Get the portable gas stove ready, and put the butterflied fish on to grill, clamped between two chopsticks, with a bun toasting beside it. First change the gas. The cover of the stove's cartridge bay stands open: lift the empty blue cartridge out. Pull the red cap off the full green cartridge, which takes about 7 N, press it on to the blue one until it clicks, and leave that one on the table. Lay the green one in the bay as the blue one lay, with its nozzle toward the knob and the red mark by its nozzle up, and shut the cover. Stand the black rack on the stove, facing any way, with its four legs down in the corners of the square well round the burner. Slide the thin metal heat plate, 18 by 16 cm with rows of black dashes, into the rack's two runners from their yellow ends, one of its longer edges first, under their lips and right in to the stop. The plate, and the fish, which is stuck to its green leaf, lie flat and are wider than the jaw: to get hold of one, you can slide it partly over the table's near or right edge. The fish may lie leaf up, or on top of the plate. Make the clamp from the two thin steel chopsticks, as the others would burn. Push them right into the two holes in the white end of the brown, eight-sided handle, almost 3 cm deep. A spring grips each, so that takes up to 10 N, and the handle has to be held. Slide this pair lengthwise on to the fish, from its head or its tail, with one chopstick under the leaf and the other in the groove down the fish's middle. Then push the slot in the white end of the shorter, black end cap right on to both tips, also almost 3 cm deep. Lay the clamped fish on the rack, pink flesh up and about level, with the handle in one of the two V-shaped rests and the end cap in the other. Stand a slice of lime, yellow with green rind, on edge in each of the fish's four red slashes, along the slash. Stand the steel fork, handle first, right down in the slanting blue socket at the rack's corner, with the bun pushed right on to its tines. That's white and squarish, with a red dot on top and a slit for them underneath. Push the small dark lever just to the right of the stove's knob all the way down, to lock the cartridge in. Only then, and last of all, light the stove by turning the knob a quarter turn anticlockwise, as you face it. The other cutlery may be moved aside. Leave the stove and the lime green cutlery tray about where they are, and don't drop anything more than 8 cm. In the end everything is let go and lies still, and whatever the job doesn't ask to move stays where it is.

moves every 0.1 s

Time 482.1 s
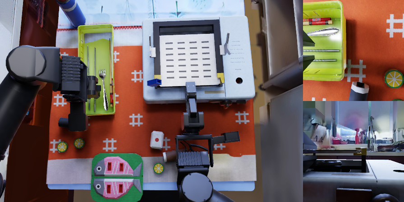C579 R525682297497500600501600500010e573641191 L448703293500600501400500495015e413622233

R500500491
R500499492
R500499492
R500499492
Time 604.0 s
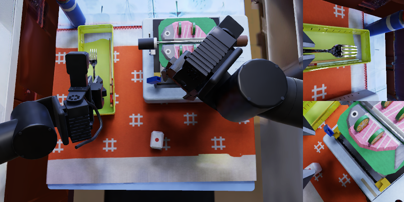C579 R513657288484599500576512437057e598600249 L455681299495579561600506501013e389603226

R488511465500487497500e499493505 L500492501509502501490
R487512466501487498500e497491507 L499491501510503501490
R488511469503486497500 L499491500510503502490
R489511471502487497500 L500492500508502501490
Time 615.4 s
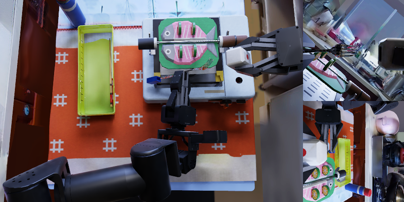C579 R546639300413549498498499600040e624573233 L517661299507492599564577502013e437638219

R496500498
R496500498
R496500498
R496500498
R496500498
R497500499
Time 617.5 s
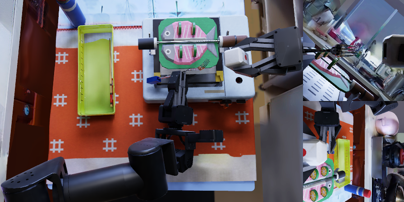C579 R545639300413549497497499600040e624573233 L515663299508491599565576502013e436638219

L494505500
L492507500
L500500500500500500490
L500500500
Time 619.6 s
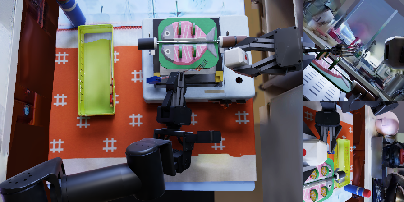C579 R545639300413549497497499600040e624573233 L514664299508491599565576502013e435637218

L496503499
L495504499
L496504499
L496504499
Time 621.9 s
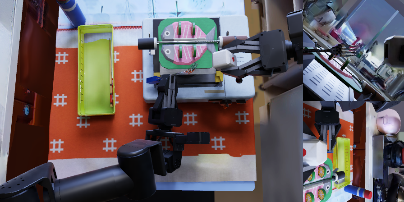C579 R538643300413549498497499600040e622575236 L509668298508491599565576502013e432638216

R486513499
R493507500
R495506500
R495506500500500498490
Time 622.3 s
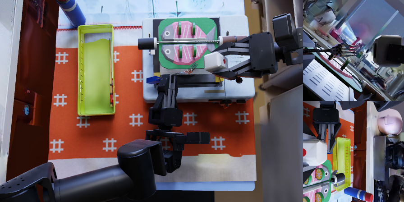C579 R534647300414550497496500600040e619576239 L509668298508491599565576502013e432638216

R494507500
R494505500
R495505500
R496505500
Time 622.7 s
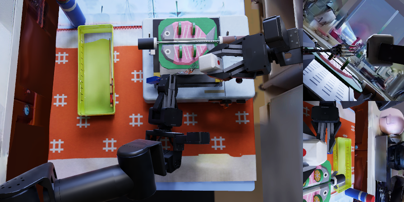C579 R532648300414551497496500600040e618577240 L509668298508491599565576502013e432638216

R496505500
R497504500
R499503500
hold
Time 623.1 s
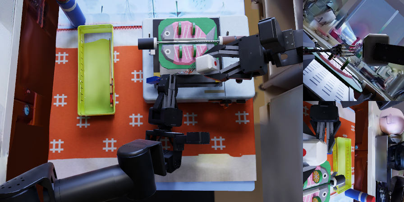C579 R530649300414551497496500600040e617577241 L509668298508491599565576502013e432638216

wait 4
R499502500
R497504500
R497503500
R497503500
R496504500
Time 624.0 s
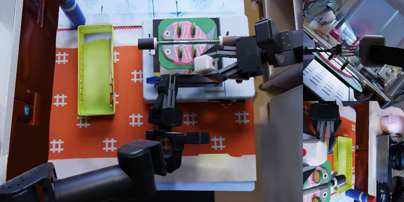C579 R529651300414551497496499600040e617578242 L509668298508491599565576502013e432638216

R495504500
R495504499
R495504500
R495504500
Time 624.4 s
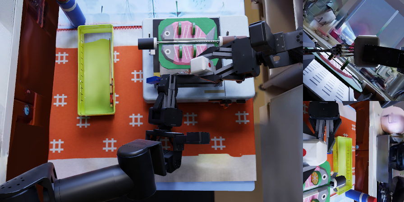C579 R527653300414551497496500600040e615579243 L509668298508491599565576502013e432638216

R495504500
R495504499
R495504500
R495504501
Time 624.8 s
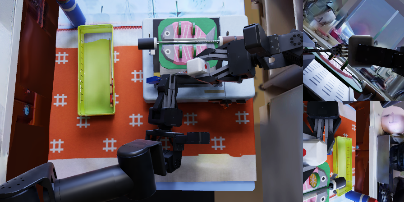C579 R525654300414551496496500600040e614580244 L509668298508491599565576502013e432638216

R495504501
R496504501
R496504501
R495504501
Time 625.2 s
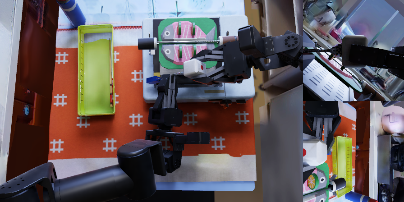C579 R523656300414551496496500600040e613581245 L509668298508491599565576502013e432638216

R497503501
R497502501
R497502501
R498502501
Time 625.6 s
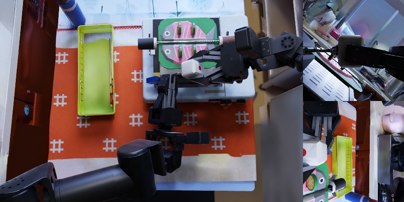C579 R523657300414551497496499600040e612581246 L509668298508491599565576502013e432638216

R500500500
hold
R501499500
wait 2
L500501500
L501501500
R501499500500500500520 L501501500500500500524
R501499500500500500520 L500501500500500500524
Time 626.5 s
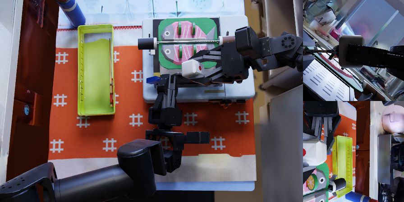C579 R523656300414551497496500600047e613581245 L508668299508491599565576502023e432638216

R500499500500500500518 L501500499500500500520
R500500500500500500506 L502498499500500500506
L503498499
L504497499
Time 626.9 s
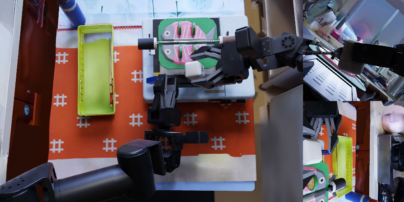C579 R523656300414551497496500600059e613581245 L508669299507491599564577502036e432638216

L504497499
L504497499
L504497499
L503497500
L502498500
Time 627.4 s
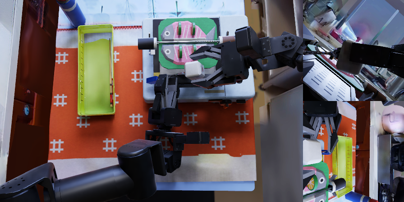C579 R523656300414551497496500600059e613581245 L508669298508491599564576502036e432638215

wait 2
R514493499501500500500 L500500488
R527487499502501499500 L498501476
R534483501502502498500 L497505469499501500500
R522488500 L497504479
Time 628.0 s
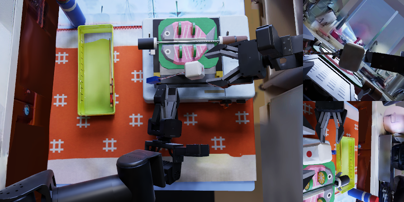C579 R532652300415552499497498600059e618578240 L508669290508491599565576501036e429638211

R517499497506503496460 L488501481496501496500e484501479
R516508492511504493460 L477497478494501492500e472498474
R515507491509504494460 L475500478493500493500
R512508491509505493470 L472498486491501492500
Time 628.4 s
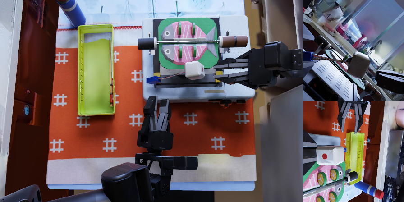C579 R539655298420559511502484599011e624576234 L501668283509499600572569494036e420637204

R511512490512506491482 L468494492490501489500
R507508490508504494500 L472495496493500492500
R508509490508504495500e510503481 L472495496493501492500
R511512492512506492500e511504478 L468493494490502489500
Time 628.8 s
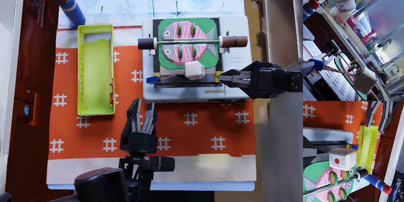C579 R543659295429565527507468595000e628575226 L490665280512510599582556485036e408632200

R508511489508505494500 L471494496493501493500
R506510489508504494500 L472493496493501492500e472480486
R511513489511505492500 L469493495490502489500e467474484
R508512488508504494500 L471495496493501493500
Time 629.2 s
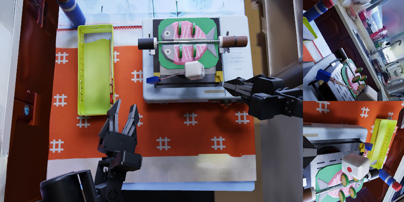C579 R547664292438567541509454588000e630576220 L479663279516520597588542477036e395622195

R508512488508504494500 L471495495493501493500
R510514489511506492500 L468494494490501489500
R507512488507504494500 L472493497493501493500
R506512487507504494500 L473494496493501493500
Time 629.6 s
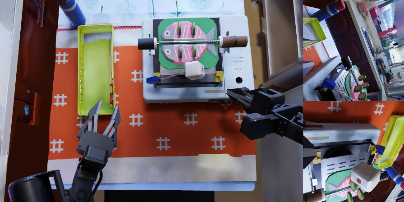C579 R551668289448566555510441580000e632577217 L469660277521529594592526472036e385611194

R511514489511506492500 L469493494490502489500
R507513486507504494500 L472494496493501493500
R507514486508504493500 L486497498
R511515488513506491500 L498500498
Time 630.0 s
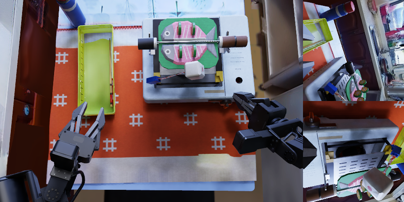C579 R557672287461560570509427568000e631580217 L461659276524534591594516469036e378600193

R510521481513506490500
R510522480512506490500
R510522480512506490500
R511522481512507489500
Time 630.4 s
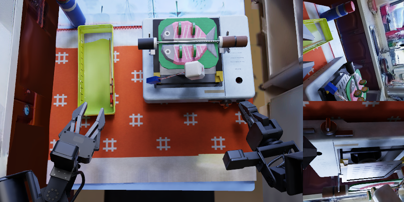C579 R563679282478548585503413550000e627588221 L461659275524534591594516469036e378600193

R510524487512506490500e484537506
R507523493511505492500e484536502
R506519495507504494500
R500514501502502497500
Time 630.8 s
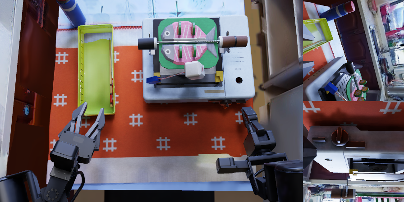C579 R566687280489538592496407538000e622599223 L461659275524534591594516469036e378600193

R499510507
R499506509
R499505507
R499504506
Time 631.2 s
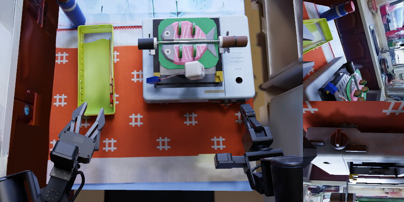C579 R566689283489538592496407538000e620601224 L461659275524534591594516469036e378600193

R499504506
R499504506
R499503506
R499503506
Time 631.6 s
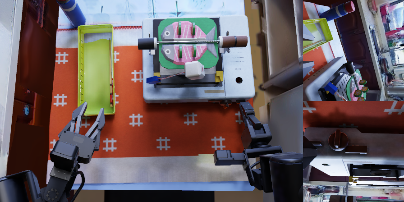C579 R566691285489538592496407538000e619602225 L461659275524534591594516469036e378600193

R499502504
R498500502
hold
hold
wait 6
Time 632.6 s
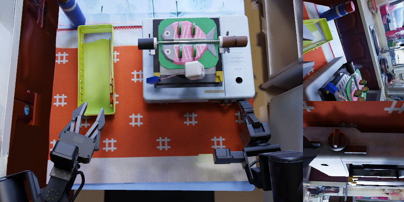C579 R566691285489538592496407538000e619602225 L461659275524534591594516469036e378600193

R501502502
R501504504
R502505505500500499500
R502504503
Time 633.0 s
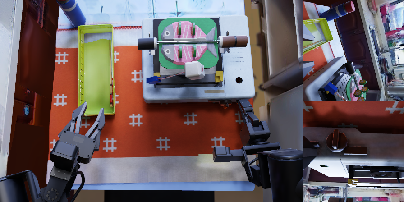C579 R566692287489538592495407538000e618602226 L461659275524534591594516469036e378600193

R502505501
R501506500
R501508499
R501506499
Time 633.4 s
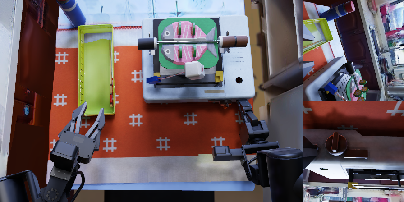C579 R566694287489538592495407537000e617604226 L461659275524534591594516469036e378600193

R501506499
R501507499
R501509498
R501507498
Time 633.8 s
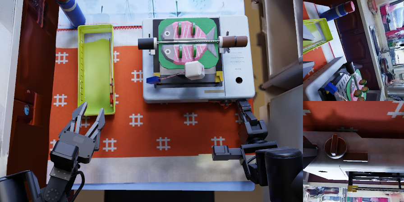C579 R566695287489537592495407537000e616605227 L461659275524534591594516469036e378600193

R501507497
R502508497
R502509497
R501507497
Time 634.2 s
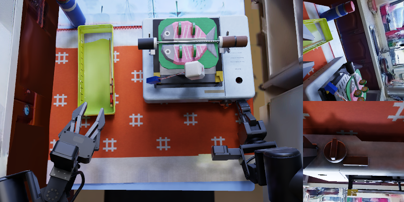C579 R566697287489537592495407537000e616606227 L461659275524534591594516469036e378600193

R501507497
R502509497
R502510497
R501507497
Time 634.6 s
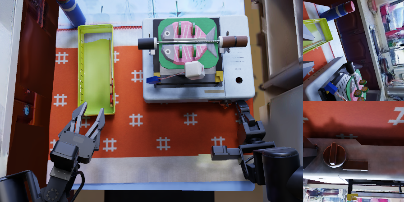C579 R566699288489537592495407537000e615607227 L461659275524534591594516469036e378600193

R501505497
R502504497
R502504497
R502504497
R502504497
R502504497
R502504497
R502504497
R502506497
R502507496
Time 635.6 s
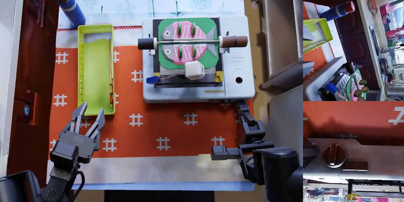C579 R566699288489536592495407536000e615607227 L461659275524534591594516469036e378600193

R502508496
R502509496
R502502494
R502495492
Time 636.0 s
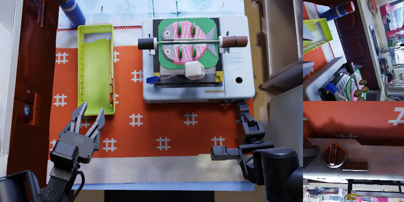C579 R566699287489537592495407537000e615607226 L461659275524534591594516469036e378600193

R498487480
R495481472
R489489475500502505526
R488498484500503509526
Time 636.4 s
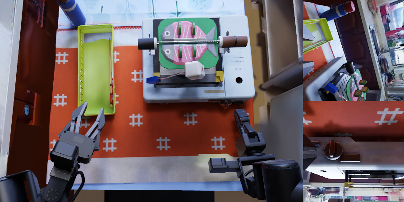C579 R563694279489537592500407537013e617606224 L461659275524534591594516469036e378600193

R489501490501502510520
R492501493501501506505
R495503496500501505500
R494503499500502506500
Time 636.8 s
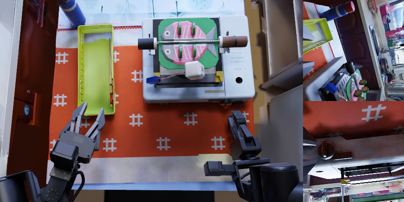C579 R559694277487534593510407536025e617608222 L461659275524534591594516469036e378600193

R495503499501502506500
R494503498501501506500
R495504498500501505500
R495504499501502505500
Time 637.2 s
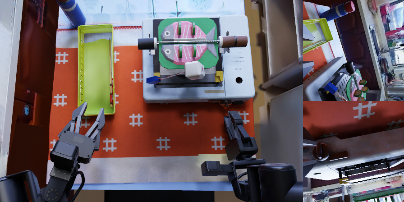C579 R556694277486532594519408534025e616609221 L461659275524534591594516469036e378600193

R497503499501501504500e499506493
R499503498497506519500e506503485
R503502498494512535500
R508503498493515540500
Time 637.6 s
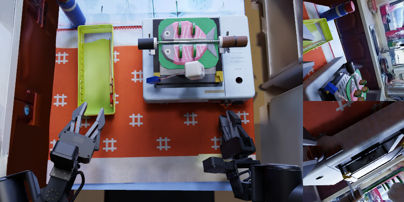C579 R554694277485531594554423534025e617611217 L461659275524534591594516469036e378600193

R507503498493515539500
R506504497493514539500
R505504497494514540500
R504505496494514540500e491519476
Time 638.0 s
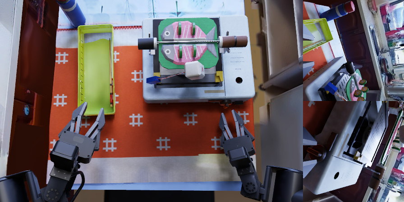C579 R555694278485530594593472524025e616615211 L461659275524534591594516469036e378600193

R502505496493514540500e488521475
R504505495495509523500
R502504495499502505500
R502502498
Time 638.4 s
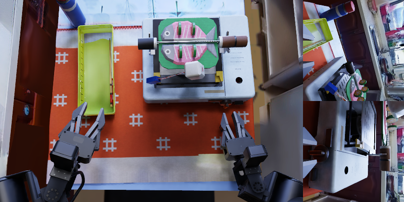C579 R556695277486531594599500515025e613619206 L461659275524534591594516469036e378600193

hold
hold
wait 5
R499501504
R499503508
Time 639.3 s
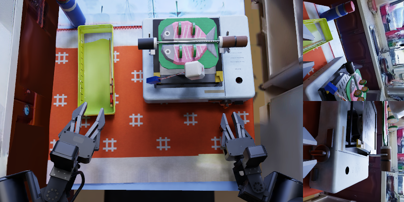C579 R556696277485531594599500516025e613620206 L461659275524534591594516469036e378600193

R500503511
R500501508
R500500506
R500501506
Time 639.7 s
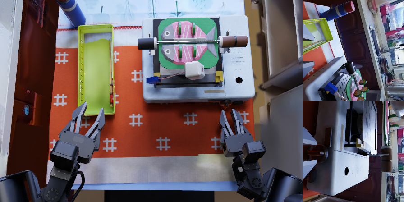C579 R555696279485531594599500516025e612620206 L461659275524534591594516469036e378600193

R500502508
R500502509
R500501508
R501500505500500500475
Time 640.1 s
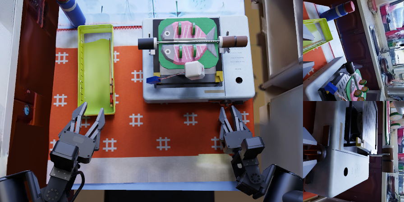C579 R555697282485531594599500516020e611621207 L461659275524534591594516469036e378600193

R500499502500500500475
R501499502500501500485
R501499501500501500492
R501499501500500500492
R501499501500500500492
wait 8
R501500501500500491492
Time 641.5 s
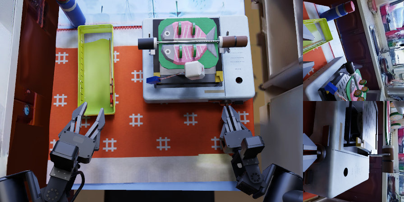C579 R555697282486532594599497516008e611621208 L461659275524534591594516469036e378600193

R501500501501500483492
R500499501501500481492
R501499501501500480492
R501500501501500480492
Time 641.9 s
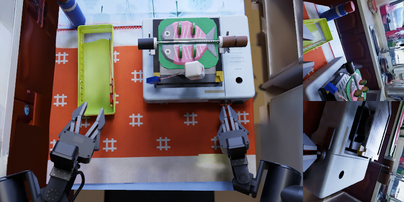C579 R555697282495533594594470516008e612619211 L461659275524534591594516469036e378600193

R501500501501500480492
R501500501500501480492
R501500501500501480492
R501500501501501480492e495505500
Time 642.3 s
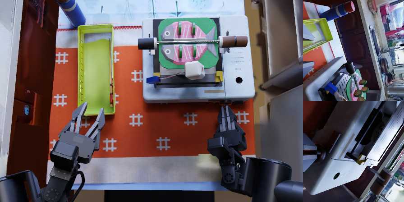C579 R555697282504533594582444516008e611618214 L461659275524534591594516469036e378600193

R501500501501500480492e494507498
R502500501501501480492
R502500501501501480492
R502500501501501480492
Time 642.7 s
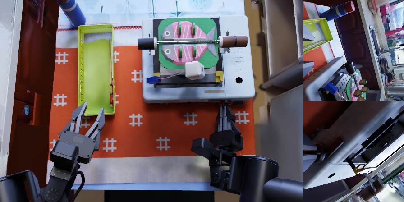C579 R555697282513530595563424515008e608621215 L461659275524534591594516469036e378600193

R502499501501500479492
R502499501501500479492e487513494
R501499501501500480492e485516489
R500500500502501481492
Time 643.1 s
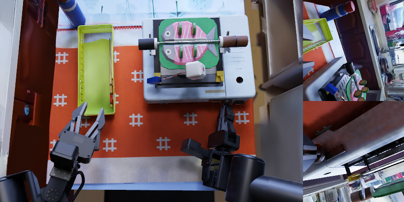C579 R555697282520524595538409515008e603626214 L461659275524534591594516469036e378600193

R500499501502501480492
R500499501502501479492
R500499501501500480492e479516488
R500499501501500480492e479517484
